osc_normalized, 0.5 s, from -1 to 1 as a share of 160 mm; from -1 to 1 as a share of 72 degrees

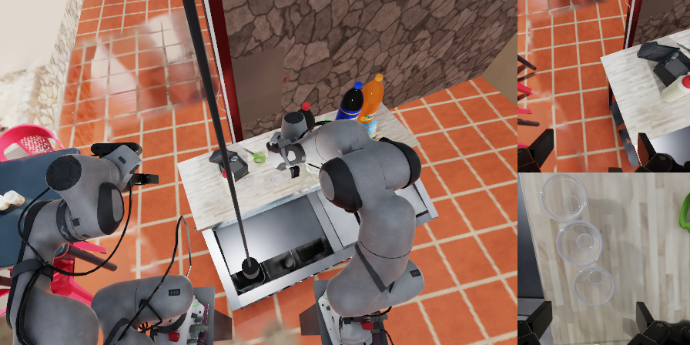R 555 -163 71, 1 -3 -100, 97 24 0, 88. L 345 361 391, 45 1 -89, -2 -100 -2, 88. Camera -99 -12 1135, 52 -1 -85, -5 -100 -2

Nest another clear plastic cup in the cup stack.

[0.003, 0.004, 0.001, 0.001, -0.001, 0.000, -1.00, 0.000, 0.000, 0.000, 0.000, 0.000, 0.000, -1.00]
